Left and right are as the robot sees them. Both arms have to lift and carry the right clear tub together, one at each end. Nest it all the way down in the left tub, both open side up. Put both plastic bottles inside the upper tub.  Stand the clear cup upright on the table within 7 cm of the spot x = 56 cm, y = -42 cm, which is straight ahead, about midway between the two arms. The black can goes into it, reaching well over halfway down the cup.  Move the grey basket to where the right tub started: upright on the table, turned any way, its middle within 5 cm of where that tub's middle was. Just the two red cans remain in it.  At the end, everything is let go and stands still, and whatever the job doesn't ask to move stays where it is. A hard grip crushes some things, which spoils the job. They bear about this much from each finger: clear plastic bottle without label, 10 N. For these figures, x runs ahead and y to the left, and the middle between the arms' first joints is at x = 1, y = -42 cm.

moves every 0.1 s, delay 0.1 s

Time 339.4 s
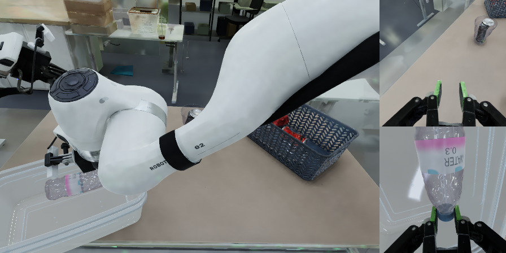C539 R457624344492595530462470588030e571519300 L428585396567560543554500416034e352525257

R498507500
R499508500
R499505501
R499502501
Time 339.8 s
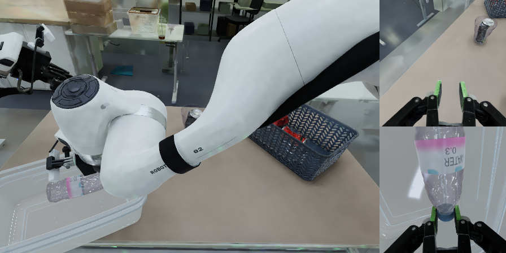C539 R457627344492595530462470588030e570519301 L428585396567560543554500416034e352525257

hold
hold
R499500501501499500516
R499500501501499500516
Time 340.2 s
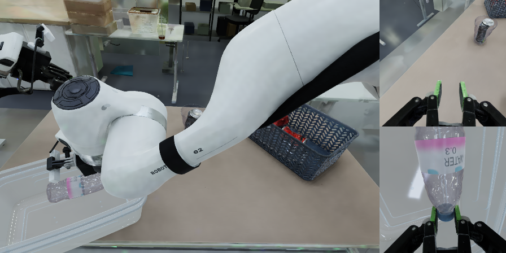C539 R457627344492595530462469587030e570519301 L428585396567560543554500416034e352525257

R499500500500500500516
R500500500500500500508
hold
hold
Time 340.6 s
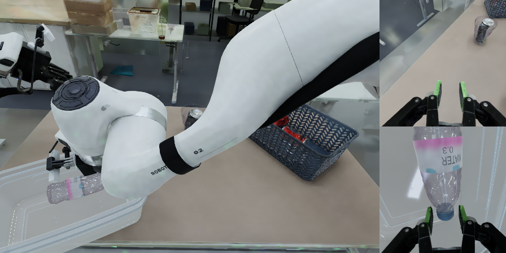C539 R457626344492595530462469587046e570519300 L428585396567560543554500416034e352525257

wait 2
R501490497
R502479493
R503460491
R504450492
R506447497499501500500
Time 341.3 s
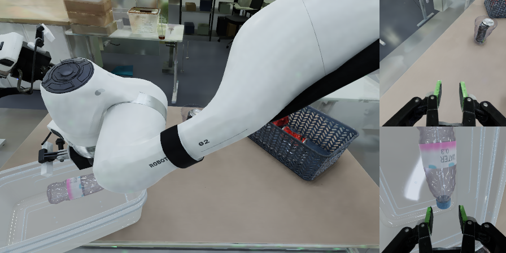C539 R457612341491595531462468587046e574515297 L428585396567560543554500416034e352525257

R508449501
R517463505497503500500
R524474506496505501500
R530489508496506502500
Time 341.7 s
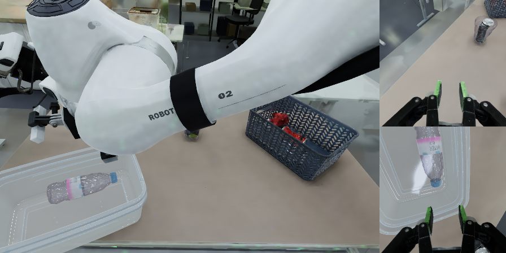C539 R463595343492596528466471590046e582509291 L428585396567560543554500416034e352525257

R532496507496507502500
R533500507496507502500
R533500509496506502500
R533500509496506502500
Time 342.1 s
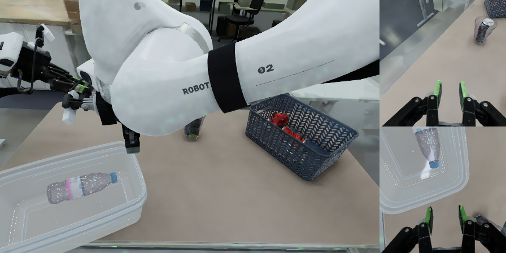C539 R479594347492597523478476595046e591505285 L428585396567560543554500416034e352525257

R533501507496507502500
R532500507496507503500
R533500508496507503500
R533500508496506502500
